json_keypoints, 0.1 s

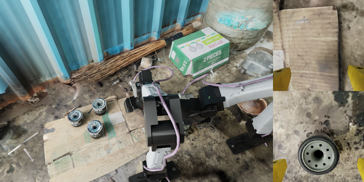R 145 29 99, 29 -3 -96, -10 -100 0, 94. L 318 193 40, 33 18 -93, 3 -98 -18, 74. Camera -149 360 842, 56 -20 -81, -34 -94 0
{"right": {"points": [110.2, 32.0, 214.4, 150.2, 85.3, 99.6, 139.0, -27.8, 99.4]}, "left": {"points": [277.7, 171.9, 151.0, 319.0, 146.7, 31.5, 316.3, 239.3, 48.2]}}

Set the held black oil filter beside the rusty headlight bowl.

{"right": {"points": [110.0, 37.5, 222.4, 156.1, 88.3, 108.7, 143.9, -24.8, 110.1]}, "left": {"points": [275.4, 171.4, 145.4, 315.9, 149.3, 25.2, 312.4, 240.8, 43.4]}}
